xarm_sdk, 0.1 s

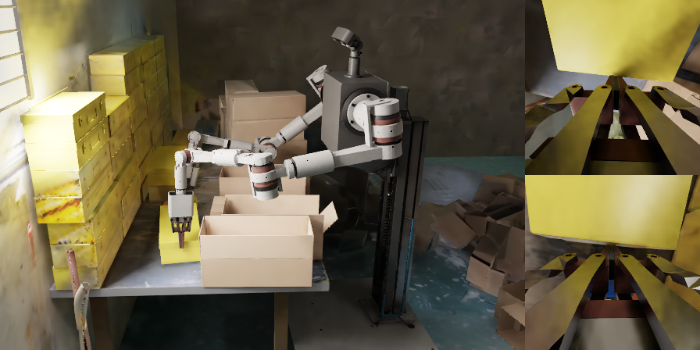R 667 -195 57, 24 28 -93, 95 13 28, 0. L 644 182 89, 5 5 -100, -99 -14 -5, 0. Camera 524 1775 922, -10 -93 -34, -99 11 0
right.set_servo_cartesian([667.4, -194.6, 57.0, 163.2, -13.5, 101.7])
right.set_gripper_position(0)
left.set_servo_cartesian([644.3, 181.7, 89.5, -176.9, 2.5, -81.8])
left.set_gripper_position(0)

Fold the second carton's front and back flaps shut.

right.set_servo_cartesian([670.6, -190.4, 88.5, 161.9, -13.8, 102.3])
left.set_servo_cartesian([647.4, 179.3, 119.2, -176.8, 0.5, -81.8])
